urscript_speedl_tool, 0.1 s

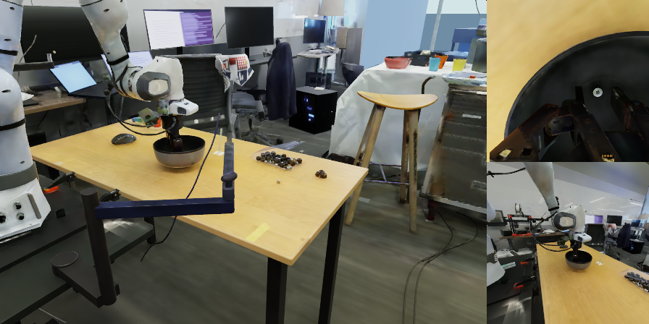R -238 468 1143, -1 100 0, -41 -1 91, 32. Camera 501, 0 39 92, 100 0 0

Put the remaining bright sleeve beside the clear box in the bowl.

speedl(in_tool([0.000, -0.001, -0.029, 0.00, 0.00, 0.00]), a=5)
rq_move(157)
